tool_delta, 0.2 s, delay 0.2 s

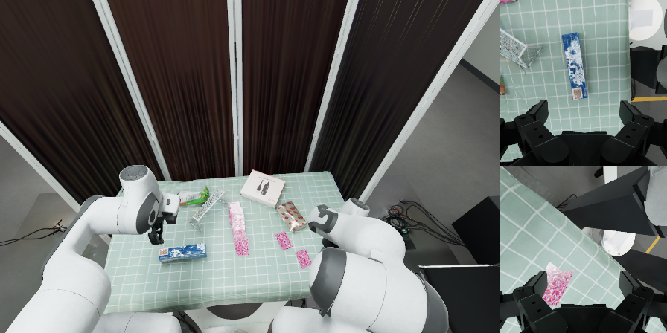R 296 1022 367, -27 92 -28, -64 -39 -66, 85. L -302 835 414, -1 100 0, -1 0 -100, 85. Camera 1136, 1 76 65, 100 -1 0

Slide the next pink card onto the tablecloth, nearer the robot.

R499498499500500500499
